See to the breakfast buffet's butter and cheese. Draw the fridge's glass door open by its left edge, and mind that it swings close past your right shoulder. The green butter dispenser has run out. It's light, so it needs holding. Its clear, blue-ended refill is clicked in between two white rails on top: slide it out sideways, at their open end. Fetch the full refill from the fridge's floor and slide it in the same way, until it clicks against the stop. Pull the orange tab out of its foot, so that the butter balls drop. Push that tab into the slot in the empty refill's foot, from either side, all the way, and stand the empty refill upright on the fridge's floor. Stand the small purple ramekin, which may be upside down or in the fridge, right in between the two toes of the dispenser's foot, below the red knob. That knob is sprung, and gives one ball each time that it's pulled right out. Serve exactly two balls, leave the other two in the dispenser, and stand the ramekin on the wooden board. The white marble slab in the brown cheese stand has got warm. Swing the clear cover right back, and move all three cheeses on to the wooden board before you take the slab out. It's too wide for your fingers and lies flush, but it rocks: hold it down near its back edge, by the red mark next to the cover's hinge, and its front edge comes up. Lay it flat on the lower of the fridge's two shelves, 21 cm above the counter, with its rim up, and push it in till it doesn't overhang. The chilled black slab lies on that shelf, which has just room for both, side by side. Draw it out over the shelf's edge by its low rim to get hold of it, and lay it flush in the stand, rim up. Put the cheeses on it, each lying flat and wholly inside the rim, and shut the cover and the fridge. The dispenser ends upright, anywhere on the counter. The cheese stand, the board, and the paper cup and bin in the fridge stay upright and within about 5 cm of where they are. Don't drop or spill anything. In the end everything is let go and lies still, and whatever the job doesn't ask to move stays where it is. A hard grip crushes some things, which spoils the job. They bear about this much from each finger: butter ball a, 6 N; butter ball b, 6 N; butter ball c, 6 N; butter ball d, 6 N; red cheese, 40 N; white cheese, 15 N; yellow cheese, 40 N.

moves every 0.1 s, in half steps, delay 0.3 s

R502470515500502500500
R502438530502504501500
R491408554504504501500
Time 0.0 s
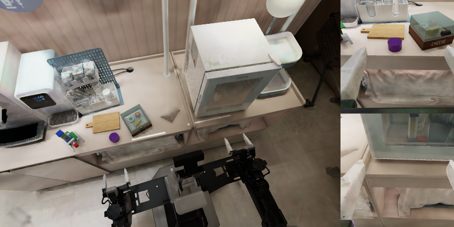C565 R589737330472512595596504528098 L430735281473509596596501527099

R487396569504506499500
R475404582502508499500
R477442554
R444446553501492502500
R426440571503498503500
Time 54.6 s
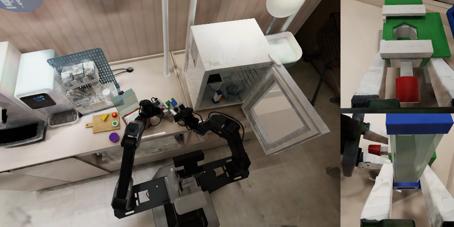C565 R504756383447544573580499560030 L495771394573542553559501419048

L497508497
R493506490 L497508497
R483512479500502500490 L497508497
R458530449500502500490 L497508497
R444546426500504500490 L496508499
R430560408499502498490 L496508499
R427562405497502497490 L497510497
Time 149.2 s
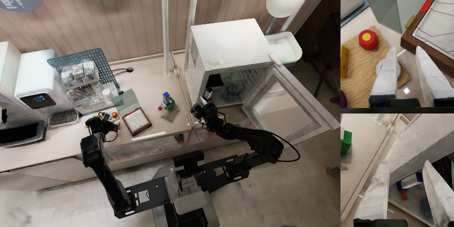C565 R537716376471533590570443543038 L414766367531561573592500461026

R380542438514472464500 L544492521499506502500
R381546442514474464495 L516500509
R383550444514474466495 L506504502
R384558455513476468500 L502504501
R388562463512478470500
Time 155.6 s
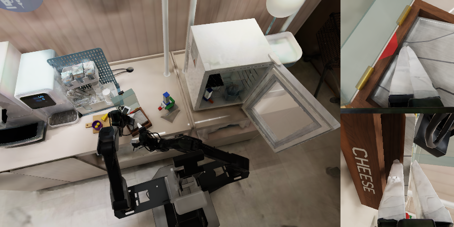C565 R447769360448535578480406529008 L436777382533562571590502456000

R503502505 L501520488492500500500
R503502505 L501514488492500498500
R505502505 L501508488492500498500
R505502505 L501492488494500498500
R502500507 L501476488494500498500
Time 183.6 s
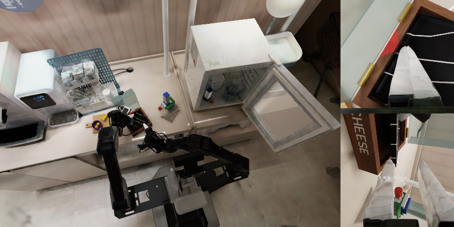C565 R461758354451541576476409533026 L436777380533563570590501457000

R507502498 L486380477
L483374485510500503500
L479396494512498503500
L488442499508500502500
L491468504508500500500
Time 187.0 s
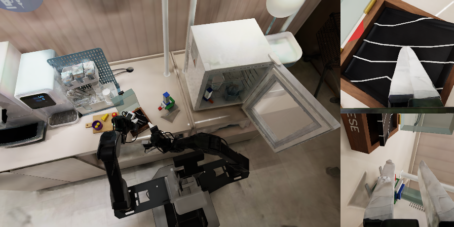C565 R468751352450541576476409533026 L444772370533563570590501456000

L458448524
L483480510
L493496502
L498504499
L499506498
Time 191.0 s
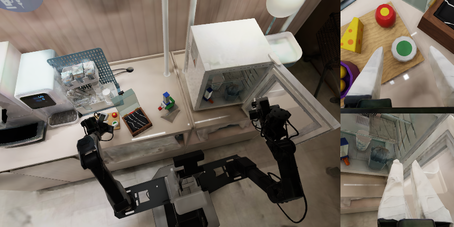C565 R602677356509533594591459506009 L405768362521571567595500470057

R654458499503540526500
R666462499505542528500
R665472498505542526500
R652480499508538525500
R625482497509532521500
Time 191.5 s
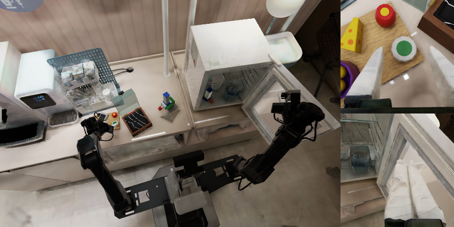C565 R623669356520533592596474489000 L405768362521571567595500470057

R611484498507528519500
R575488498505518512500
R551492497502512507500
R523498498501506504500
R507496498
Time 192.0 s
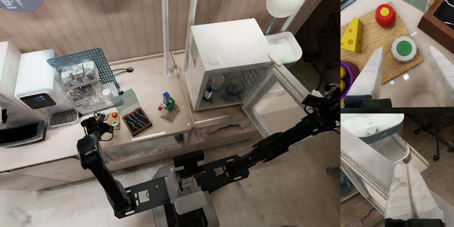C565 R659663357539534585591497459000 L405768362521571567595500470057

hold
R499498496
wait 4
L503510505
L504522509
L508542515
L513554520
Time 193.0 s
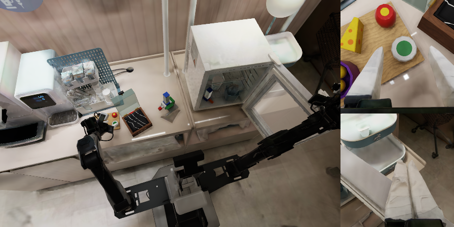C565 R664663357542535584590500456000 L405768363521571567595500470057

L512554516498500499495
L509548513498500499495
L507526506500500500494
L503510503500500500494
L502500501500500500494
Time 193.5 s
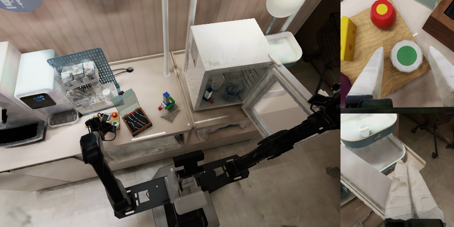C565 R664663356542535584590500456000 L406777367521571568595500470055

L502498501500500500494
L502498501500500500494
L502498501499500502494
L502498501499500502495
hold
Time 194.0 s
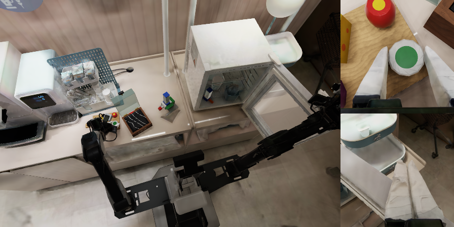C565 R664663356542535584590500456000 L407780367522571567595500470046

hold
hold
L500500500500500500507
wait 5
L500482500
L500466500
L512440503
L525424507
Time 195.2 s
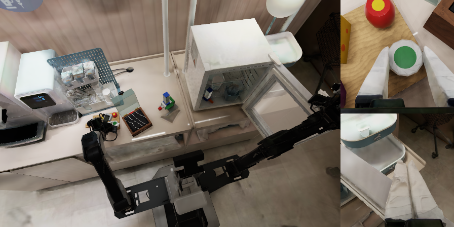C565 R664663356542535584590500456000 L407780367521571567595500470043

L574440510
L613464513
L641484508
L642488504
L637486507
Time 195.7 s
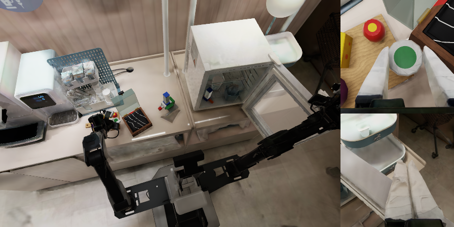C565 R664663356542535584590500456000 L415768368520571568596500472043

L635486506
L596512504
L560536502
L518546501
L503548497
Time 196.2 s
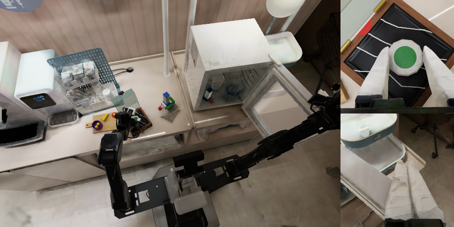C565 R664663356542535584590500456000 L447766370521571567596500471043

L500524500
L498512499
L500504500501498498514
L498504499500498500511
L498504499500500500506
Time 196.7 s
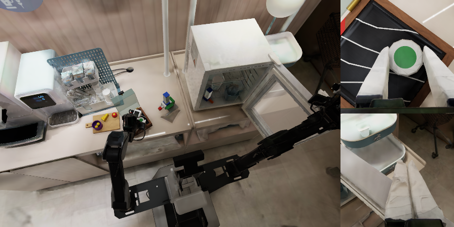C565 R664663356542535584590500456000 L452773370521571567595500470043

hold
hold
hold
hold
hold
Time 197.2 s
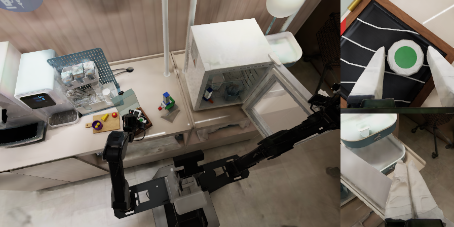C565 R664663356542535584590500456000 L452773370521571568596500471054

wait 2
L499492496
L500482494
L497460489
L496438486
L481440466502498501500
L467452445499496502500
L443480428493492502500
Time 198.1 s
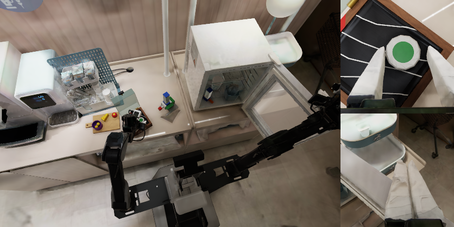C565 R664663356542535584590500456000 L452770368521572566595499470054

L429496426493490502500
L402506462491486502500
L387508497489486503500
L375506530491484504500
L377508540489484501500
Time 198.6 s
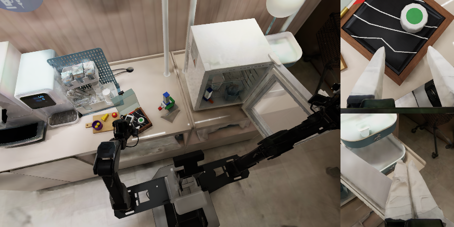C565 R664663356542535584590500456000 L441764354518575564596500474054

L390508561491486502500
L401506578493488502500
L423504589496492501500
L436504590496494501500
L456502569
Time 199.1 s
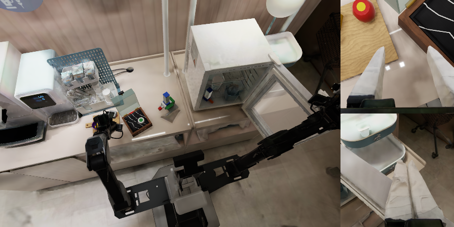C565 R664663356542535584590500456000 L414766363510580559599500484054

L470500548
L484500520
L492496508
L496498501
L496498499
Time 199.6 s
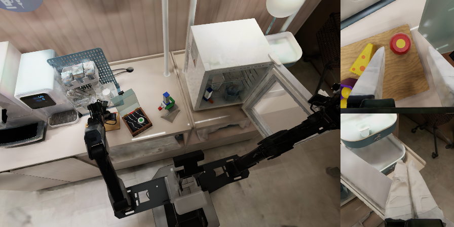C565 R664663356542535584590500456000 L404767379508582557599500486054

L496498499
L496498499
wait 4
L499510504
L500522508500498500500
L503544513
L506560516
L509560513496500499494
L511554511496502499494
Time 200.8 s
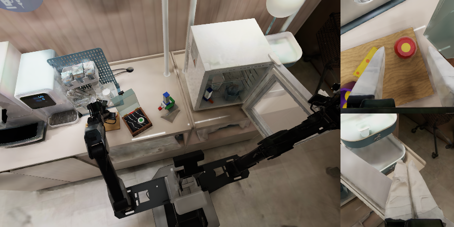C565 R664663356542535584590500456000 L402769380507581558599501488054

L510528509501502498487
L505514504501500498487
L506502502500500500487
L506500502500500500491
L506500502500502500493
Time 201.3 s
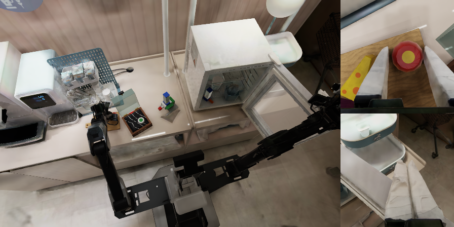C565 R664663356542535584590500456000 L402779382507582557599500488042

L506500502500502500494
L506500502500500500494
L504500501500500500504
hold
hold
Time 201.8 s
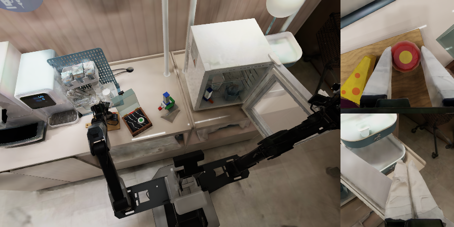C565 R664663356542535584590500456000 L402779383507582557599500488037

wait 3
L502486501
L502470501
L505444491
L508422486
L523438446
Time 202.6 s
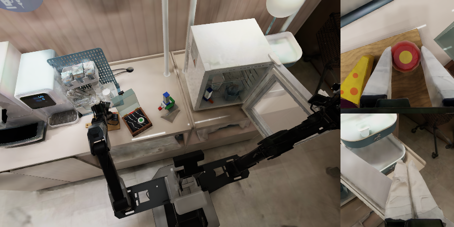C565 R664663356542535584590500456000 L403779382507583556599499488037

L538468409
L558492389
L566494396
L585488424
L599486444
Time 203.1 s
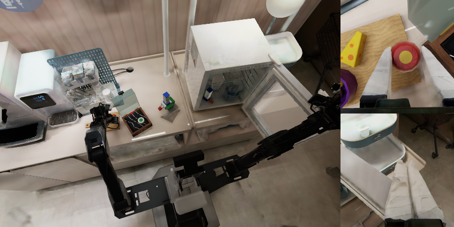C565 R664663356542535584590500456000 L409768370507582557599500488037

L609486482
L609486505
L587488547
L568488577
L542496603
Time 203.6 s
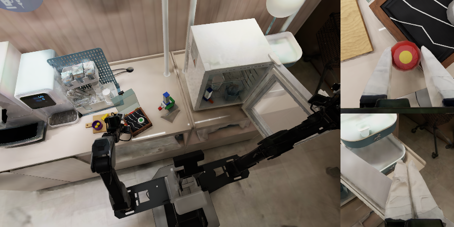C565 R664663356542535584590500456000 L430767357506583556599500489037

L530506608
L516528577
L507548541
L499548510
L497536503
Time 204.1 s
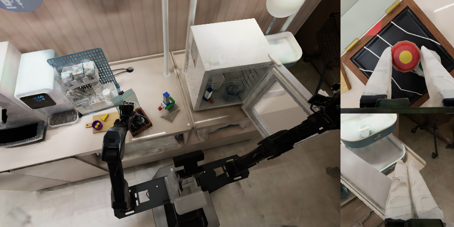C565 R664663356542535584590500456000 L443765376507582557599500488037

L498518501500500500507
L498506501
L496504499500500500514
L496504499498500499511
L496504499498498499506
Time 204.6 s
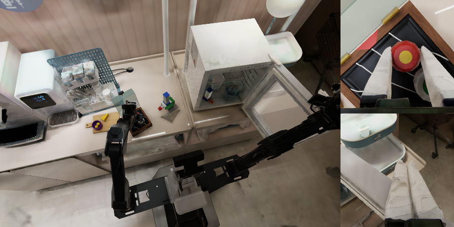C565 R664663356542535584590500456000 L444772379507582557599500487037

L496504499
hold
hold
hold
hold
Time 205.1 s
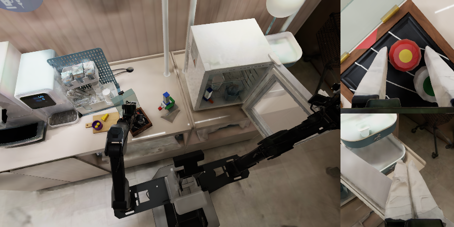C565 R664663356542535584590500456000 L444773379507582557599500487048

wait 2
L498490499
L499480496
L498456491
L497434489
L474424482504508499500
L450426472504514499500
L405448467504516499500
L386464470507522498500
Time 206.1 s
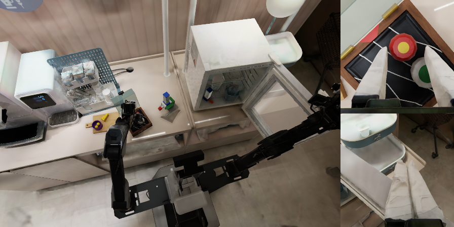C565 R664663356542535584590500456000 L444766376508583555599499486048

L367490479507520496500
L361506486507520496500
L360514494509520496494
L360520496508520494494
L367530509510516494500
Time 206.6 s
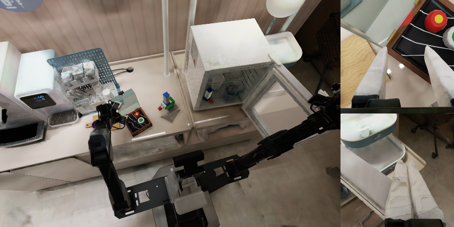C565 R664663356542535584590500456000 L422757370522579557593499465048

L372544520512514495500
L407544522509510496500
L433538519507506496500
L468518512504504499500
L488502507
